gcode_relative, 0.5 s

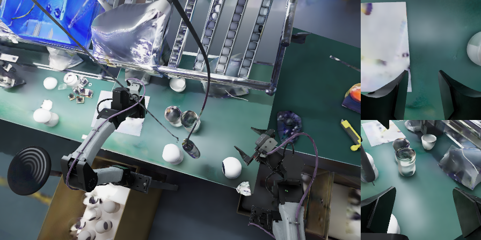R 260 -161 383, 48 87 -5, 88 -48 6, 87. L 329 343 247, 56 2 -83, 3 -100 0, 45. Camera 54 -184 1259, 24 29 -92, 26 -94 -23

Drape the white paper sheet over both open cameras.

T1 G91 G1 X-1.8 Y-8.1 Z4.2 A1.2 B-0.5 C-0.4 S87.0
T2 G91 G1 X0.0 Y0.0 Z0.0 A0.0 B0.0 C0.0 S44.6
